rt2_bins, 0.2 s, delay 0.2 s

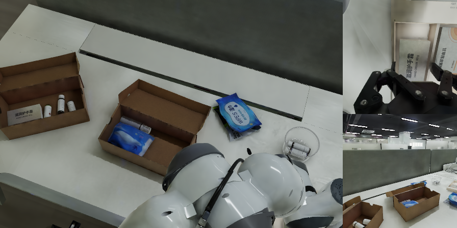R 409 -440 38, 0 0 -100, 98 20 0, 75. Camera -11 -160 1253, 47 17 -86, 34 -94 0

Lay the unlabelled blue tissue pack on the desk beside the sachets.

0 130 144 137 134 123 139 24
